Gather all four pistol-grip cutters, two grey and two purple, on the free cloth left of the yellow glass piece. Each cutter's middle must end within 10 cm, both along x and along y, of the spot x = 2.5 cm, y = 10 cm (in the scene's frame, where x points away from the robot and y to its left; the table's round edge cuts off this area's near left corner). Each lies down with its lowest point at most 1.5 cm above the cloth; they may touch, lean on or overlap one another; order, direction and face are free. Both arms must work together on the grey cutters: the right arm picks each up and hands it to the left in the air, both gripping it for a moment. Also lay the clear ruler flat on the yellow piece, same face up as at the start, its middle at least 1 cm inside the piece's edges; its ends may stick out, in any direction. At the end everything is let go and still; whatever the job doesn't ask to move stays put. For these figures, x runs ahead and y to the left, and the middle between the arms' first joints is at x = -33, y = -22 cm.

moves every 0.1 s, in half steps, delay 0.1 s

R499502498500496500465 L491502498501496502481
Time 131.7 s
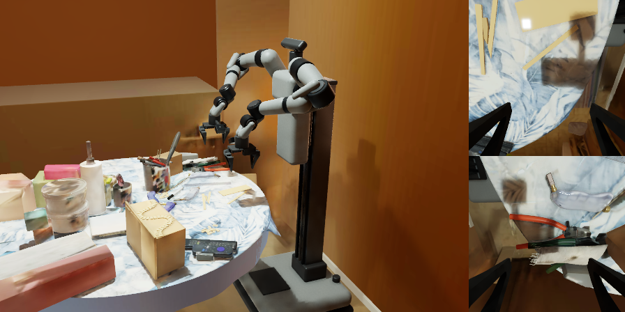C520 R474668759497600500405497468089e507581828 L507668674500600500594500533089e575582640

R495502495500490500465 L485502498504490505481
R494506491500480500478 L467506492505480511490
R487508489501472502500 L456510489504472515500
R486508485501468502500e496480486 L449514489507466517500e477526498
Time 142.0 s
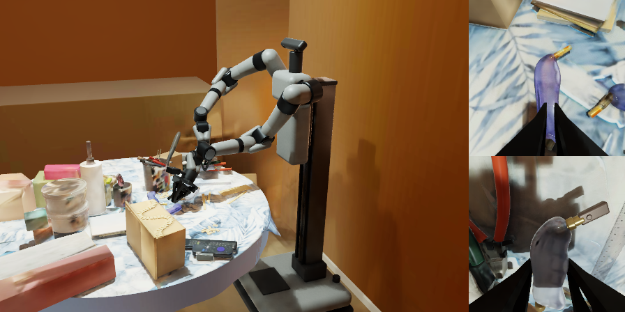C520 R463694742500600500525500403039e492597809 L438694651451571450430501571018e531646717

L499500502500500500529
L500500500500500500517
L500498500500500500507
hold
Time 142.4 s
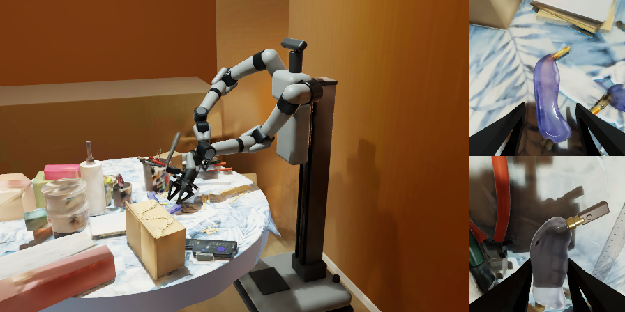C520 R463694742500600500525500403039e492597809 L438693651450571450430501571057e530645717

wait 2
L499506496500496500500
L495508495500490500500
L489514491499482502500
L489516489497476503500
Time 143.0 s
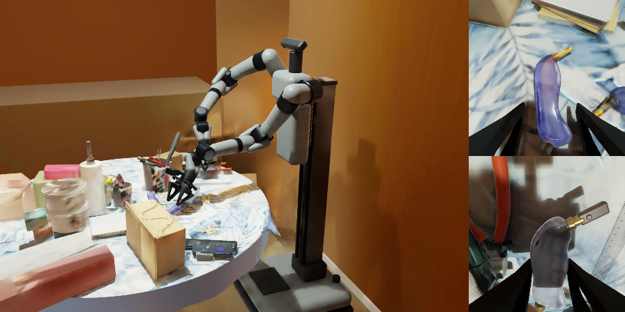C520 R463694742500600500525500403039e492597809 L437695650452571449427500569057e529644717

L492508492496482501500
L493502498498490501500
L495502495496494501500
L502510493498494499500
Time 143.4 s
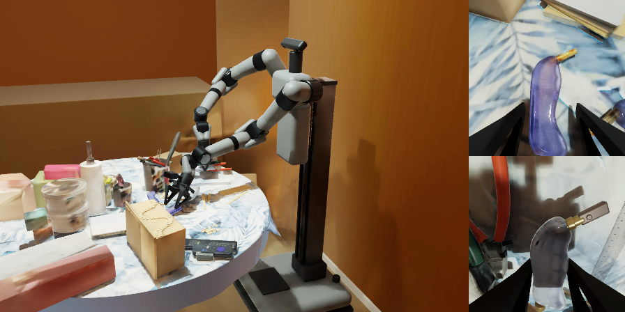C520 R463694742500600500525500403039e492597809 L435698649455570445422498562057e524638717

L507514496497494497500
L504508493496494499500
L501500496496494499500
L503502497498494499500
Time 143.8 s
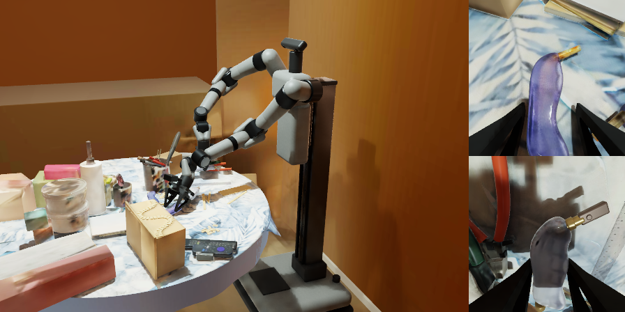C520 R463694742500600500525500403039e492597809 L435701649455570444421498561057e523637716

L503504497
L505506496
L507504494
L507500494
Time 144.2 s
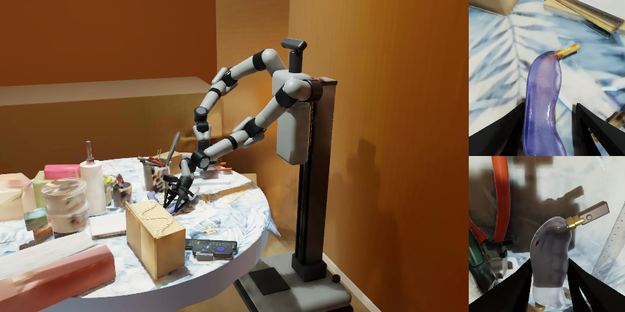C520 R463694742500600500525500403039e492597809 L434702650455570444421498561057e522636716

L507498494
L509498494
L509498494
L505500495
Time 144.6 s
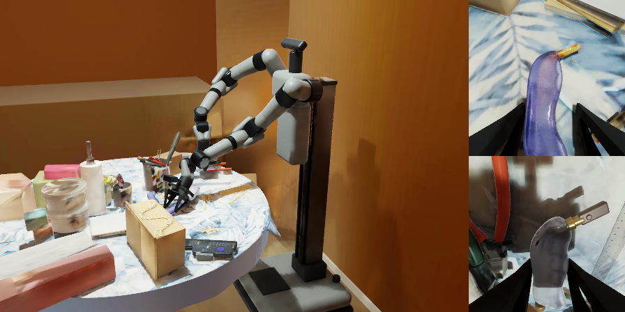C520 R463694742500600500525500403039e492597809 L434702649456570443420499560057e522635715

L503500497
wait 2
L503502497
L507504496
L509506495499500498500
L512510497
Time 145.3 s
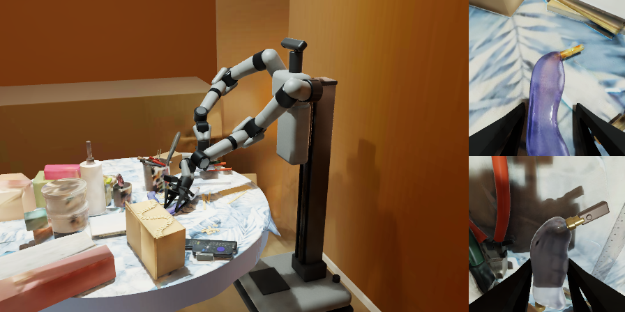C520 R463694742500600500525500403039e492597809 L435702649457570443420499560057e522635715

L505504496
hold
L499502502
L499502502
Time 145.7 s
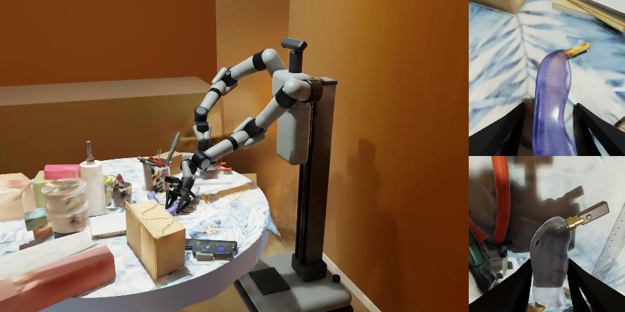C520 R463694742500600500525500403039e492597809 L436702648458570442419500559057e522636716

L499504502
hold
L498502501500500500460
L499502502500500500460
L498500501500500500460
L499500502500500500460
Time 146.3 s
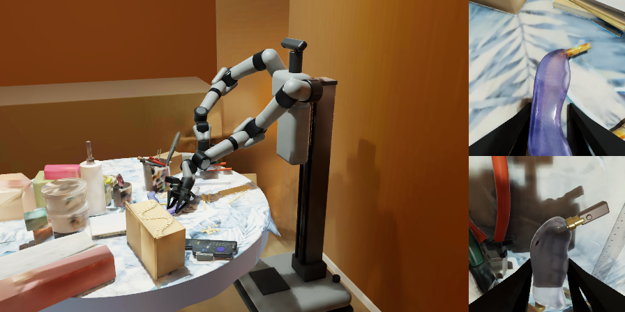C520 R463694742500600500525500403039e492597809 L437703648458570442419501559042e522636716

L498500501500500500460
L498500501500500500460
hold
hold
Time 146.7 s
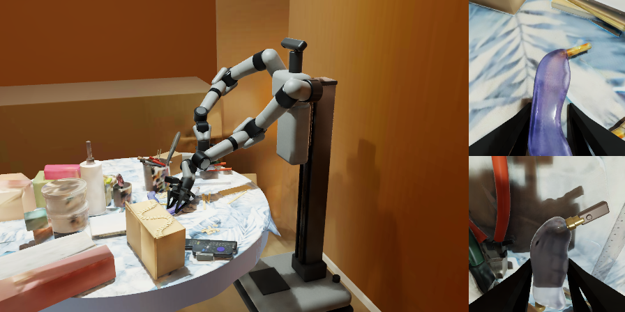C520 R463694742500600500525500403039e492597809 L436703648458570442420501559042e522636716

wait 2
L502490499
L502482499
L500462500
L495448504
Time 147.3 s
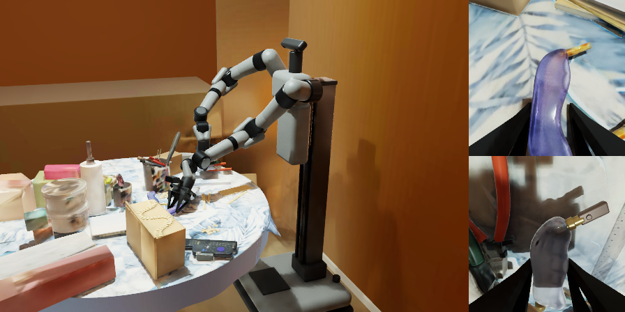C520 R463694742500600500525500403039e492597809 L437700648459570442419502559042e522636717

L495454504
L501470502
L503490503
L502498501
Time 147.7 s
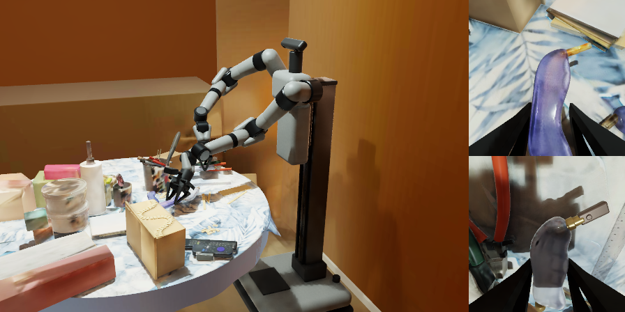C520 R463694742500600500525500403039e492597809 L436693648458569442420501560042e523637719

hold
hold
L502496499
hold
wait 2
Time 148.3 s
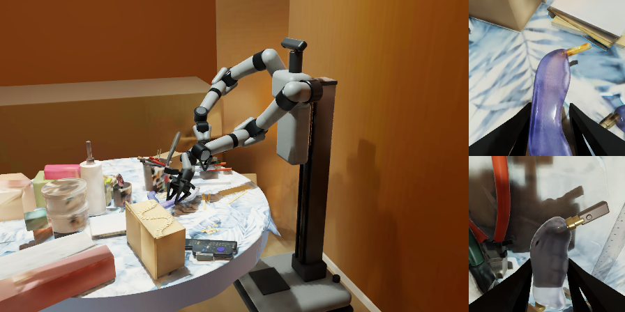C520 R463694742500600500525500403039e492597809 L436693648458570442420501560042e523637719

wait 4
L498498501497504497490
L499496502495508495490
L497494503489518491490
L499498502484526486490
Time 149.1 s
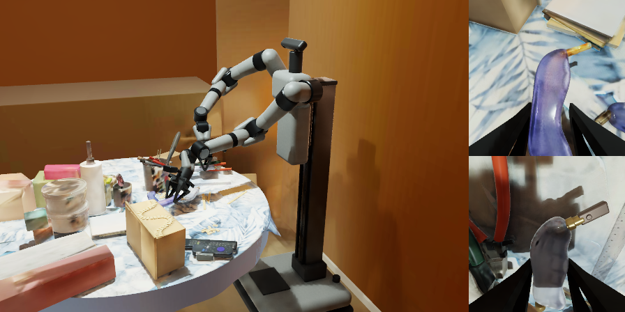C520 R463694742500600500525500403039e492597809 L436691649457569442422504562042e524638719

L495502505483532484490
L494504508483534484490e532538473
L493500506483534484490e532536466
L495502504483534484490
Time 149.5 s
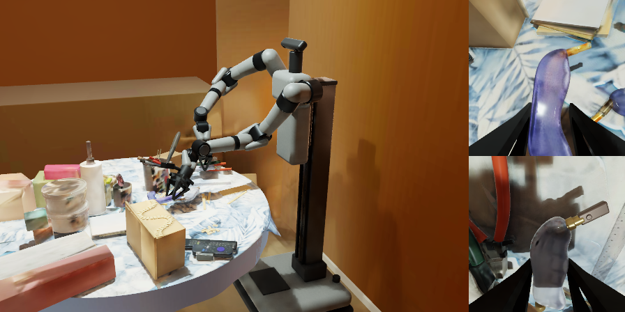C520 R463694742500600500525500403039e492597809 L434689651453566442439523576042e529644715

L495500505483534484490
L493498506483534482490
L495500505483534482490
L495500504483534482490
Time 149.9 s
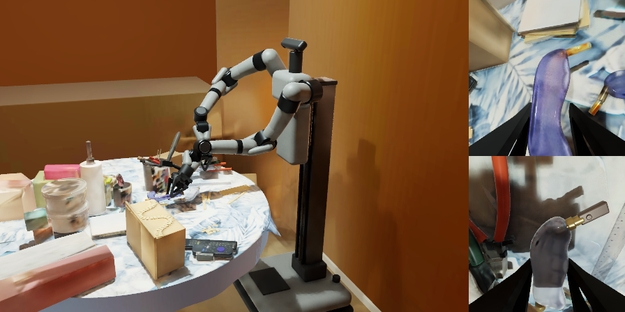C520 R463694742500600500525500403039e492597809 L434689652449565444457538582042e534649709

L492492502481534484490
L490490503481534482490
L492492502483534482490
L492494502483534482490
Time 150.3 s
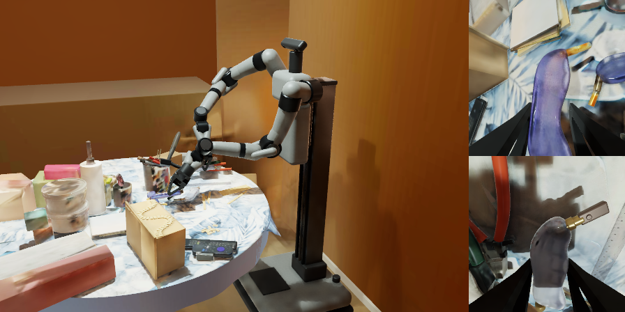C520 R463694742500600500525500403039e492597809 L433688654444564447481552583042e538651700

L494492500483532482490
L496494501482532480490
L494490500481532482490
L494492500481532482490
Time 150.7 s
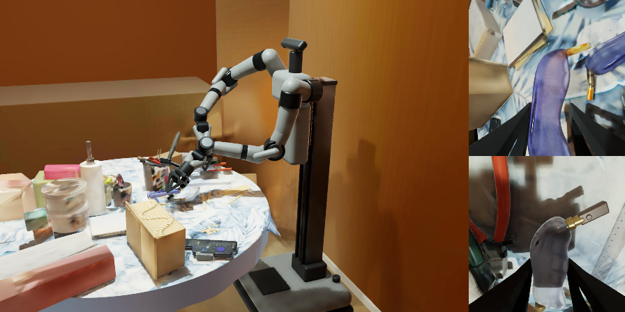C520 R463694742500600500525500403039e492597809 L431686657440564452508565575042e541650688

L496492499482532480490
L494490502482532480490
L493488498481532482490
L492488500479532483490
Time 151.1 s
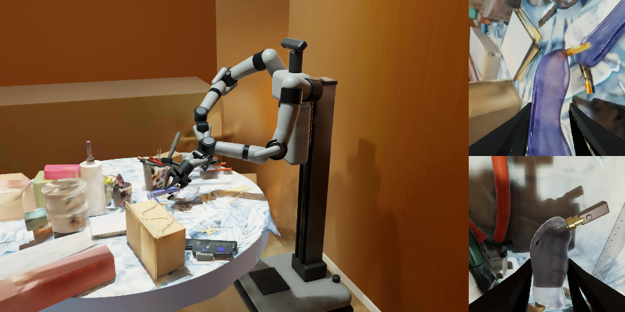C520 R463694742500600500525500403039e492597809 L431685658438565455528571564042e543646679

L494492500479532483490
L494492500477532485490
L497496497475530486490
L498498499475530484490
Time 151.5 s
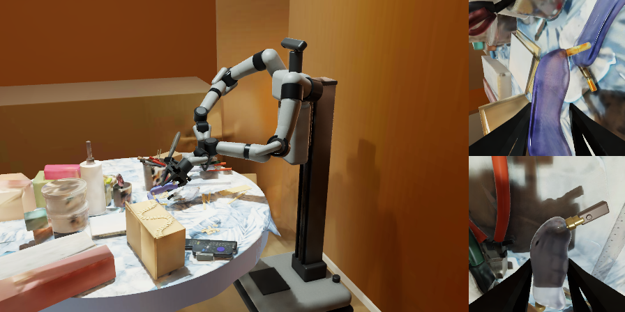C520 R463694742500600500525500403039e492597809 L429682660434563459546577544039e544641671

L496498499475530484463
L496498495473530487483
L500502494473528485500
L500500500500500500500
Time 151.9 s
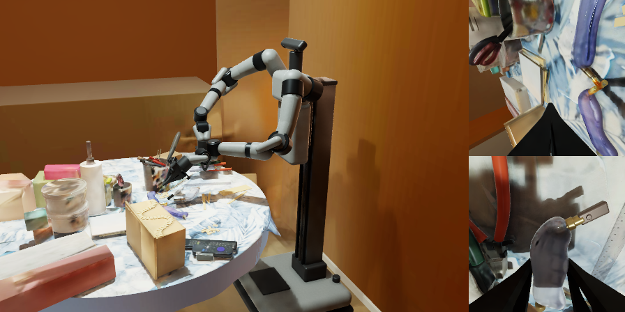C520 R463694742500600500525500403039e492597809 L427680662429560463557580519000e544636665

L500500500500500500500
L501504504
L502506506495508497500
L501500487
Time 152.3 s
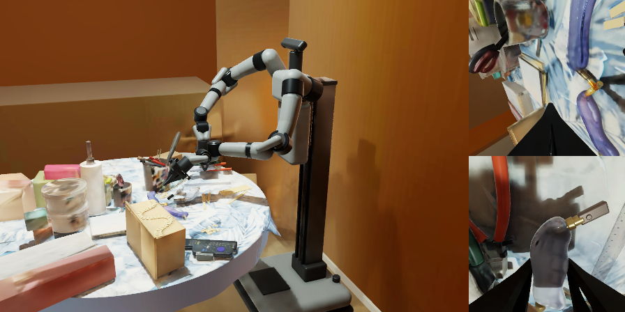C520 R463694742500600500525500403039e492597809 L427681664429560464559579516000e544635665

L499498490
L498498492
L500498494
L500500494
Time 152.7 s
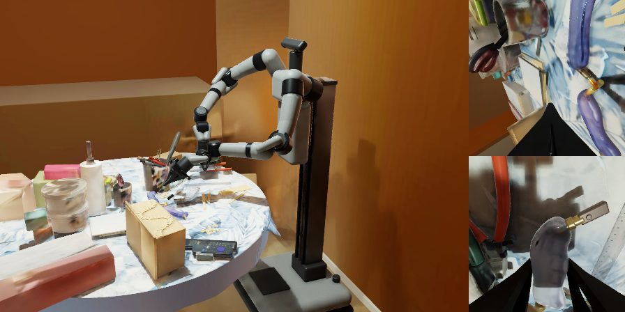C520 R463694742500600500525500403039e492597809 L427681663428560464559579516000e545635664

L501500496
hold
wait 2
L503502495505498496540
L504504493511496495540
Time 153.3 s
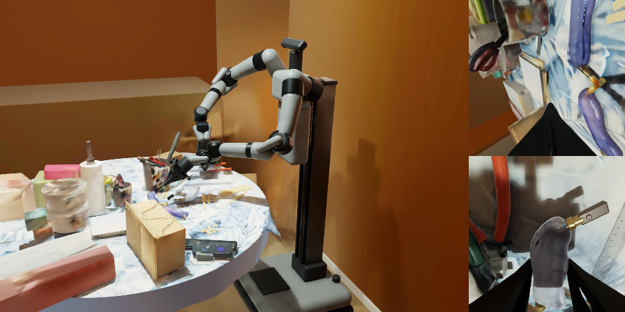C520 R463694742500600500525500403039e492597809 L427681662428560464559580515004e545635664

L511510487521492492540
L517518487530490488529
L520522482535488484517
L522526483537488484507
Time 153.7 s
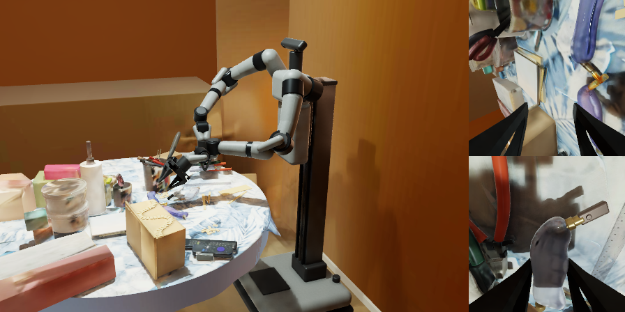C520 R463694742500600500525500403039e492597809 L428680658432566468560575529053e545635663

L523526485537488484500
L522526488537490484500
L522524488537490484500
L523524485537488484500
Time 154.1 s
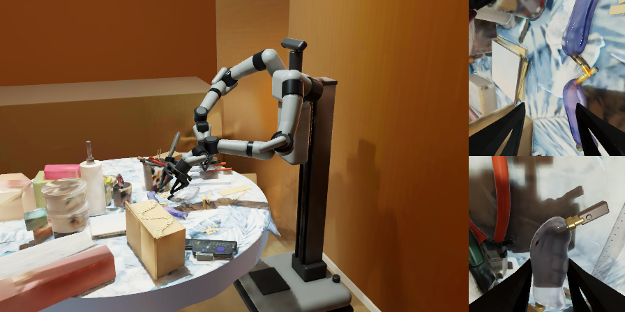C520 R463694742500600500525500403039e492597809 L431683654441578480562560551057e546635662

L523526485537488484500
L523528487537488484500
L524528489537490484500
L521524494539490485500
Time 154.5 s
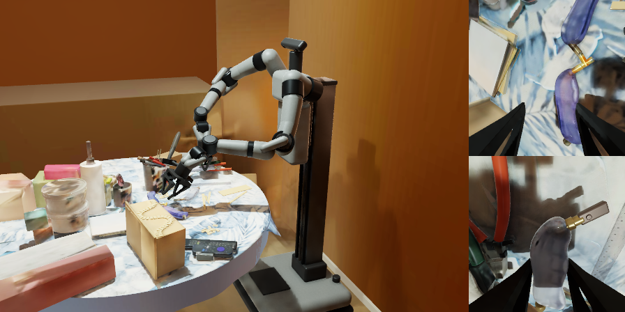C520 R463694742500600500525500403039e492597809 L434685649449586494560541568057e546635661

L519522493538490486500
L517520493532492487500
L511512501525494491500
L507506504523496494500
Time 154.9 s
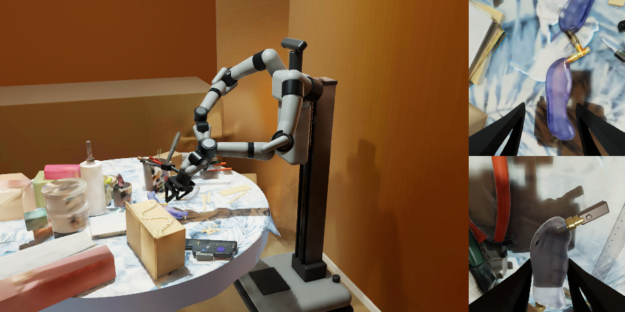C520 R463694742500600500525500403039e492597809 L438689645455589509557521580057e545634661

L508508506521496492500
L509510504519496493500
L506508507517498493500
L504506507515498494500
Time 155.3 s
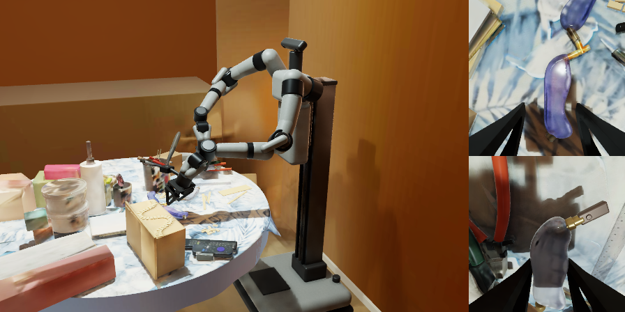C520 R463694742500600500525500403039e492597809 L439691643458589517554510583057e543633661

L504504505515498496500
L506504507517498495500
L506504507511500495500
L503502512507502496500
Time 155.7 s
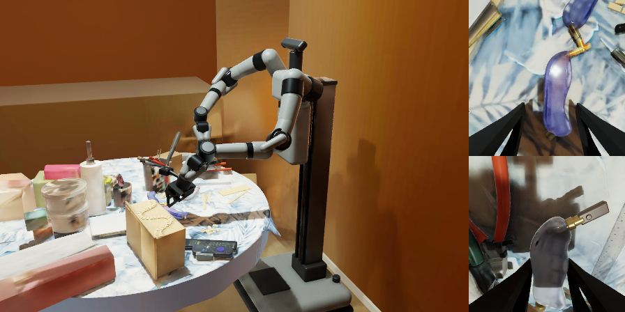C520 R463694742500600500525500403039e492597809 L440691642459589522552503585057e542632661

L500500515506502498500
L502502514
L504506514
L502504514
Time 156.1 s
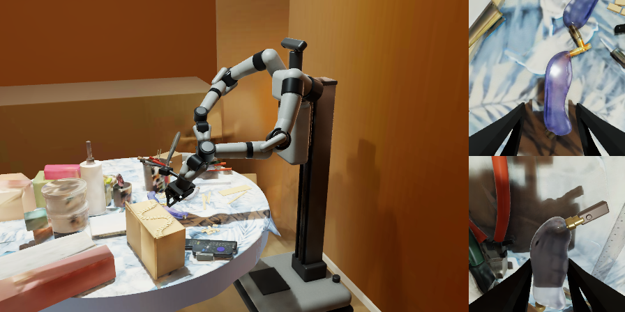C520 R463694742500600500525500403039e492597809 L440691642460589522552502585057e542632661

L501504510
L502504506
L503502503
hold
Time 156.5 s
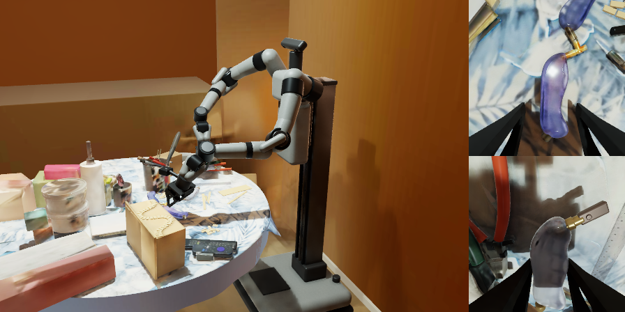C520 R463694742500600500525500403039e492597809 L440691643460589524553500585057e541632662

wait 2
L499510502
L496520507497500497500
L492530510495500495500
L490532509493500498500
L485522504494500500500
